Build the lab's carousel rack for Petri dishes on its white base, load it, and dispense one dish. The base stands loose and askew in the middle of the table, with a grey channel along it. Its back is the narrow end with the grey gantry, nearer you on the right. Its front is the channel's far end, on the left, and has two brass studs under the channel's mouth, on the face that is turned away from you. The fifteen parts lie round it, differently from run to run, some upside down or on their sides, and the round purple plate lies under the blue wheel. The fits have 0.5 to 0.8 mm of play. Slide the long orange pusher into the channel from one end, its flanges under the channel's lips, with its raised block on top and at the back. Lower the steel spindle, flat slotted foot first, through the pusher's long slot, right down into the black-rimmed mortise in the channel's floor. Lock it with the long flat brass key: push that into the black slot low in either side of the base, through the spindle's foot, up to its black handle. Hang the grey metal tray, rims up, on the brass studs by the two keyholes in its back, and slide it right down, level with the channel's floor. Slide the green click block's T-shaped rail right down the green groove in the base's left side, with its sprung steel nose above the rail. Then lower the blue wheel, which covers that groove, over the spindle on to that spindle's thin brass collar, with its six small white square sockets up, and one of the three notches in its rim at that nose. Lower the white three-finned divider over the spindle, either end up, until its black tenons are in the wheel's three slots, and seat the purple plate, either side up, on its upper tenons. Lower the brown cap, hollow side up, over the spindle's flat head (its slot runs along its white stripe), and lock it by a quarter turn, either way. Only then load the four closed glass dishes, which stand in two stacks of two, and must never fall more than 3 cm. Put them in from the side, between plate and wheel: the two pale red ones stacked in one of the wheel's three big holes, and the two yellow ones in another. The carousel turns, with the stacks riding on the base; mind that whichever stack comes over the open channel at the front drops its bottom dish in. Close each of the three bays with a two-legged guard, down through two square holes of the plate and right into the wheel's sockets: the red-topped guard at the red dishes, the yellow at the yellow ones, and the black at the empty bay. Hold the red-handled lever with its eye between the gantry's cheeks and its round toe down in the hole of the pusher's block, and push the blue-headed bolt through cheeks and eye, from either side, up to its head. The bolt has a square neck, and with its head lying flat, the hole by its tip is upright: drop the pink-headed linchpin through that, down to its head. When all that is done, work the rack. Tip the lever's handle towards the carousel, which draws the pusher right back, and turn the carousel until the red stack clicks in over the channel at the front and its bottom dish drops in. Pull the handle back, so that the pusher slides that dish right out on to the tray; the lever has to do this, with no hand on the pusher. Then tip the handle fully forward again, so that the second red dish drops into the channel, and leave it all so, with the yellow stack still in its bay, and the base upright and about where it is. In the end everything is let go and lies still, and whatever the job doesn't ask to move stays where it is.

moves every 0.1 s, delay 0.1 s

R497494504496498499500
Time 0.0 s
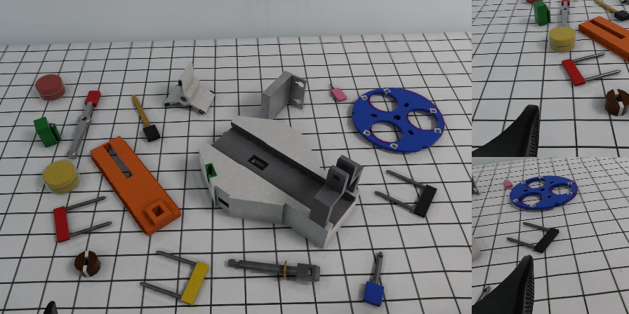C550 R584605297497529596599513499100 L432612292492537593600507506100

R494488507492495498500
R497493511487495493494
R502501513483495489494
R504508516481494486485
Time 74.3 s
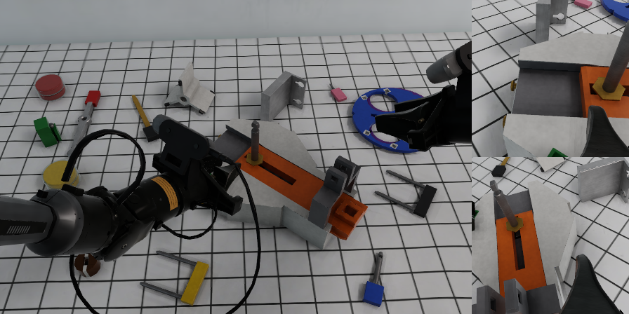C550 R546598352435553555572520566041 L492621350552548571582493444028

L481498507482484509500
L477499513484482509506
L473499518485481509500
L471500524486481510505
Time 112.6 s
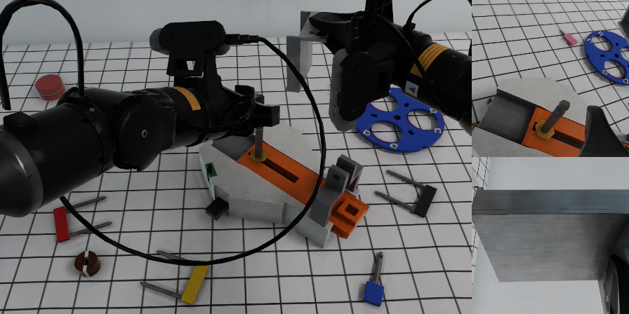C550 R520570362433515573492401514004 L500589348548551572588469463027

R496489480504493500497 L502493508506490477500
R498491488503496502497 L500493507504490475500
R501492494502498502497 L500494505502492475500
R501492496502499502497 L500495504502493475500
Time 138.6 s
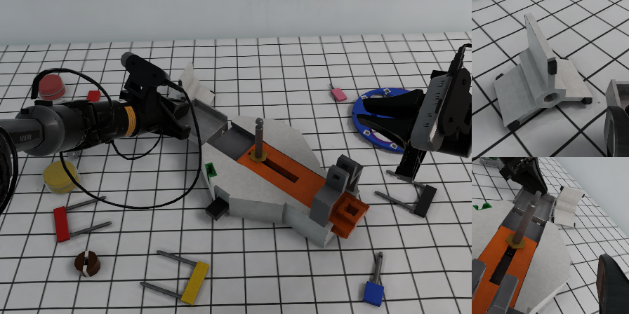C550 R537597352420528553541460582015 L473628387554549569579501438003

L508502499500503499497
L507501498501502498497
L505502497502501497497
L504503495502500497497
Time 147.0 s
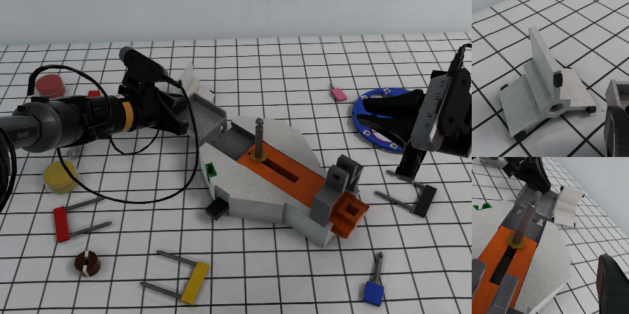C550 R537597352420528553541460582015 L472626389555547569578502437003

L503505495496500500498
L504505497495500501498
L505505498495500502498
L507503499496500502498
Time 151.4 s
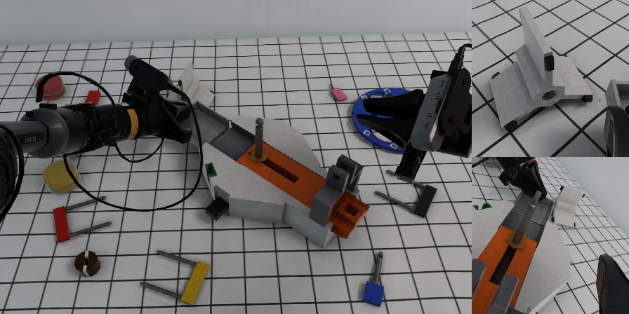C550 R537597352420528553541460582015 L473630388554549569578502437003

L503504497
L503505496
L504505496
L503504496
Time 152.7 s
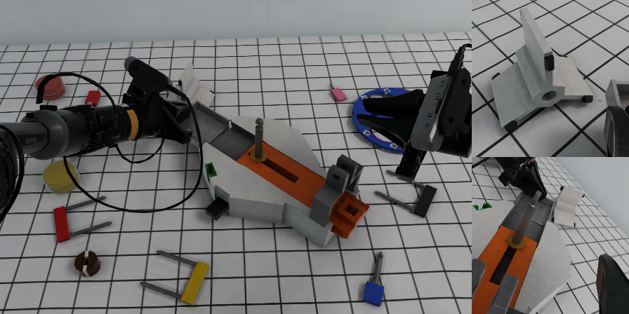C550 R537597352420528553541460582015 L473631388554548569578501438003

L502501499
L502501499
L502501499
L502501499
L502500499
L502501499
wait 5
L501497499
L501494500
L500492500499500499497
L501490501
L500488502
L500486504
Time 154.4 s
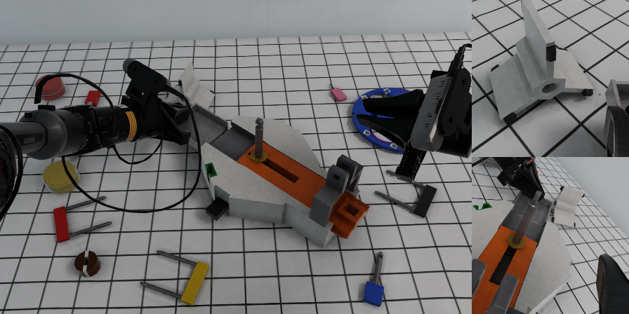C550 R537597352420528553541460582015 L472631387554550567578499437003

L499485505
L498485506
L496485508
L493485510502499498498
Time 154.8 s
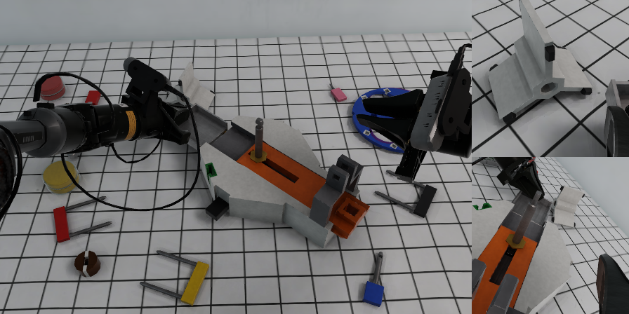C550 R537597352420528553541460582015 L473631387555551566577500436003

L493485510502499498498
L494486509503499498498
L494485509503498499498
L494486509504498499498
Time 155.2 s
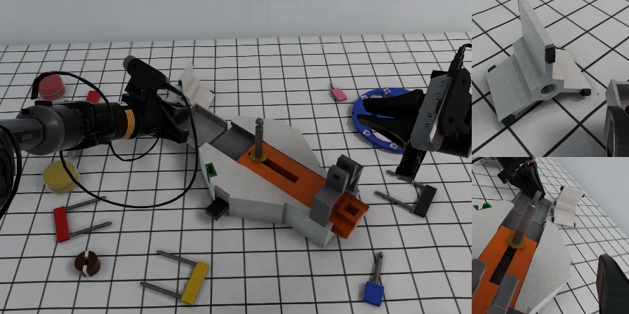C550 R537597352420528553541460582015 L473631387556551565576498436003

L494486509504498499498
L494486509504498499498
L494487508503498499498
L493490507502497500498
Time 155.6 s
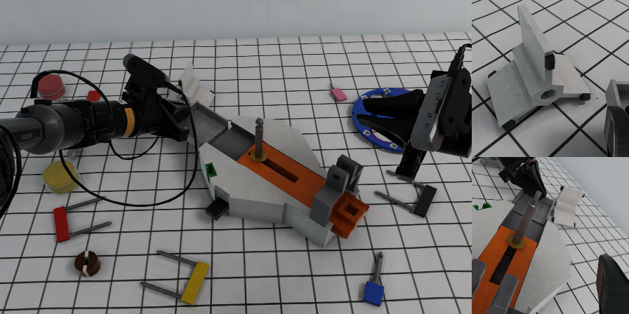C550 R537597352420528553541460582015 L473630388557550565576499435003

L492493506501497500498
L493496504
L494498503
L494500502
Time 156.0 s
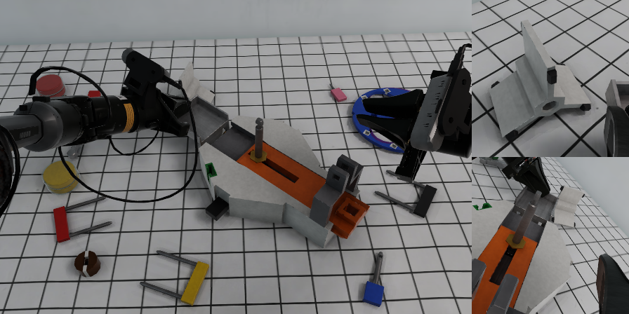C550 R537597352420528553541460582015 L473627389557548566576499435003

L495501502
L496501502
L498501501
hold
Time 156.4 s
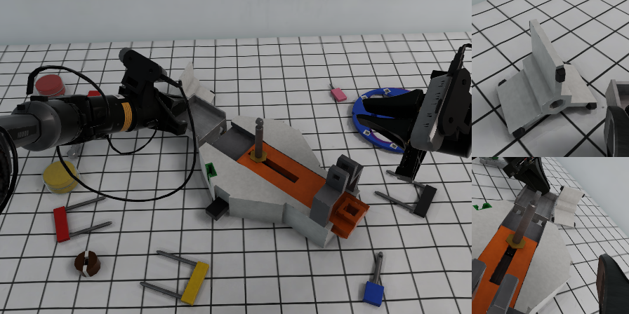C550 R537597352420528553541460582015 L472627389556549567577499437003

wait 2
L503500498
L505500496
L506500495
L506502494
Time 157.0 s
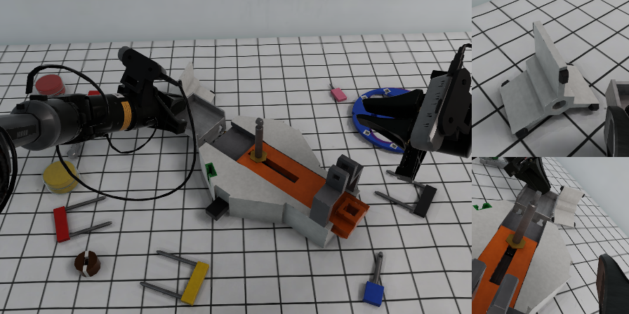C550 R537597352420528553541460582015 L471626389555548568578499437003

L505504492
L504505492
L504506494
L505506496
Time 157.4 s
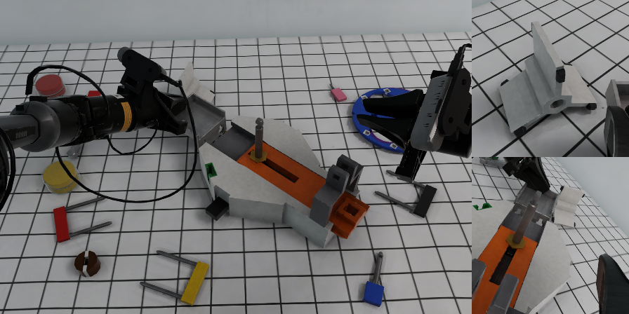C550 R537597352420528553541460582015 L472627389555548568578499437003

L506505498
L508505498
L507503498
L507501498
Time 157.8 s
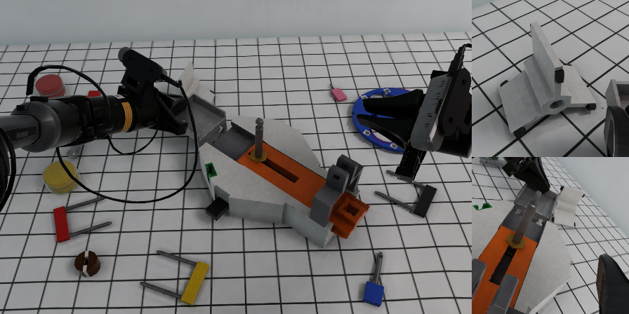C550 R537597352420528553541460582015 L472627389555548568578500437003

L504501497
L502501495
L502502495
L501504494
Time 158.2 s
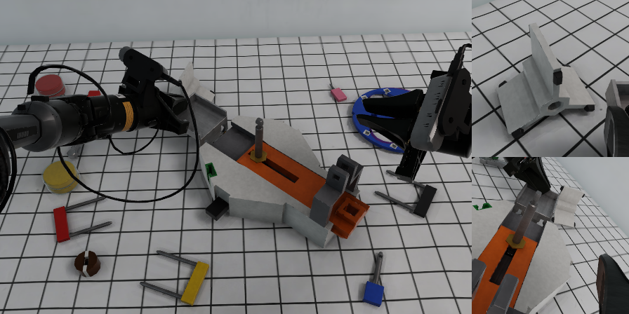C550 R537597352420528553541460582015 L472626389555548568578499438003

L502506494501501499497
L503507494502501498497
L504505495503502497497
L505504495503502496497
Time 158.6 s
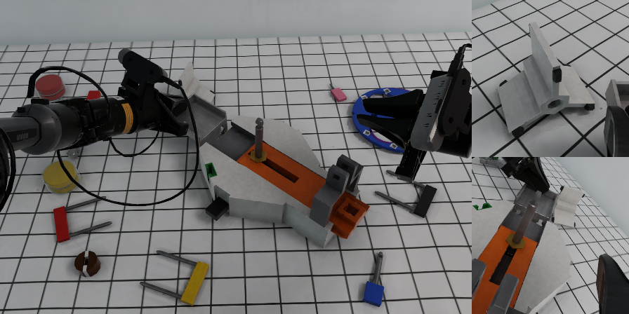C550 R537597352420528553541460582015 L472626388555546570578501438003

L506504495500502498497
L506506496497502501497
L506507496494501503497
L504506498494501504497
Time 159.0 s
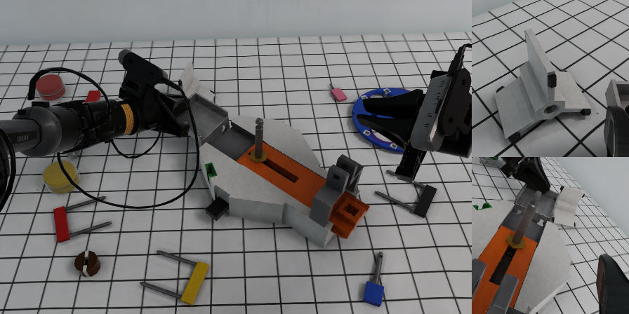C550 R537597352420528553541460582015 L473626388556546569578500437003

L505505498495501504497
L507503498496501504497
L507502497497501502497
L506502497
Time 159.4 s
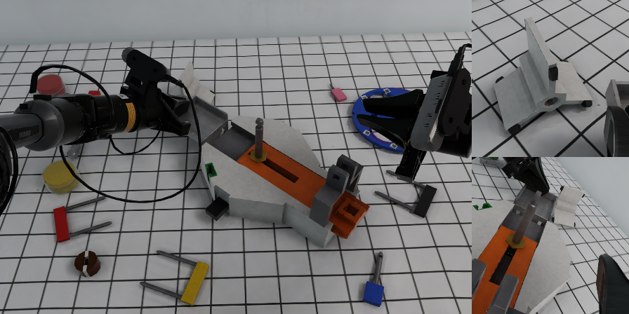C550 R537597352420528553541460582015 L473627388554551567578500438003

L505501497500501500497
L505500497502501500497
L505500496
L505501495
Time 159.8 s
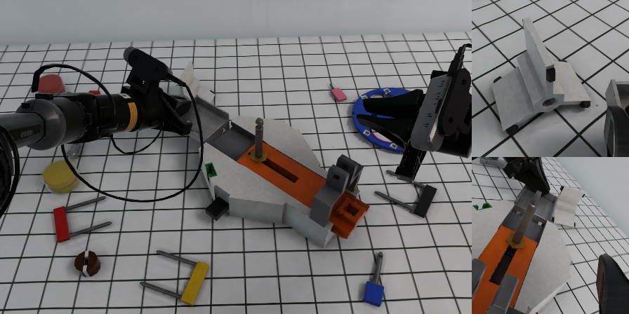C550 R537597352420528553541460582015 L473627388554551567578501437003

L504502496501501499498
L504502496
L504502495
L505502495500501498497
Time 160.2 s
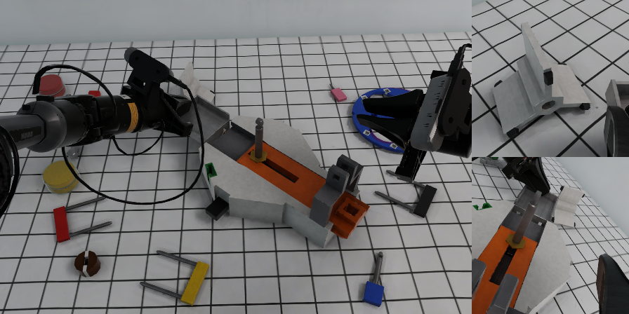C550 R537597352420528553541460582015 L474627388553550568578502438003

L505501495
L505500496501502498497
L505501496
L505502497499503500498
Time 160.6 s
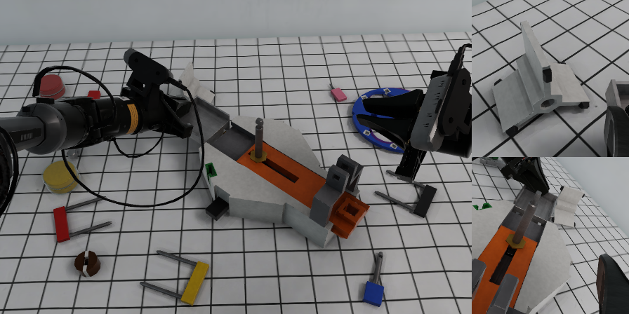C550 R537597352420528553541460582015 L474627387553549569578502438003

L505503498497502500497
L505503498497502501498
L504503500497503502497
L502502501498502502498
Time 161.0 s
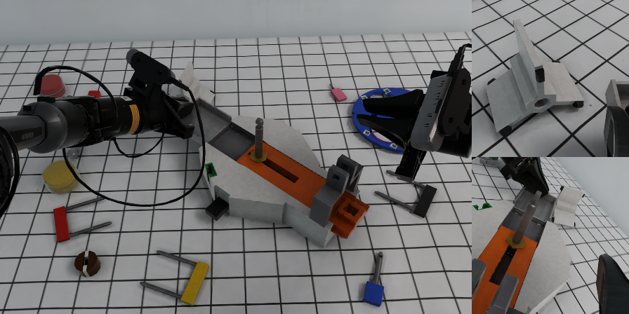C550 R537597352420528553541460582015 L475627387554551566577501436003

L500502501498499502498
L500503500499497501498
L500502500500495501498
L499502499500494501498
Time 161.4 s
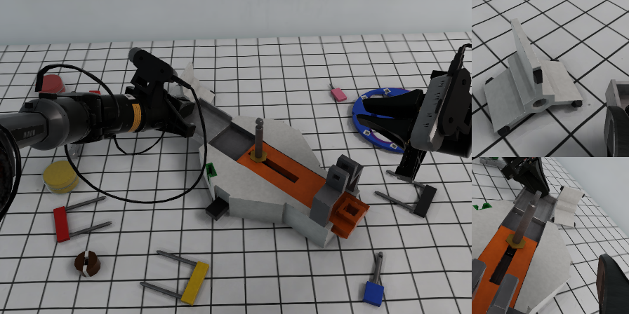C550 R537597352420528553541460582015 L475627387553553567578501438003

L498502498501495499498
L498502497501497498498
L498503497
L499503497502499498498
